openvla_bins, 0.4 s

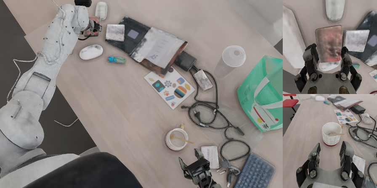R 182 241 923, -43 -67 60, 88 -45 13, 65. L -237 -312 1117, 8 -9 99, 100 4 -7, 75. Camera 1035, 0 -30 -95

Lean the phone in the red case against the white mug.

130 128 121 129 133 121 116 151 154 109 122 152 151 71
